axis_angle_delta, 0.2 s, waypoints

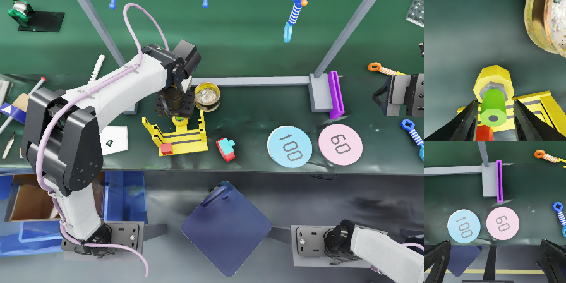R 281 -351 294, 45 3 -89, 0 -100 -3, 90. L 345 118 55, -2 1 -100, -12 -99 -1, 35. Camera 55 3 715, 30 2 -95, 2 -100 -2

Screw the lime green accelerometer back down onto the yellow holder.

right position: 0.0 0.0 0.0; gripper: 9.0
left position: 0.1 0.0 0.5; rotation: -0.34 -0.93 0.11 1.0; gripper: 3.6
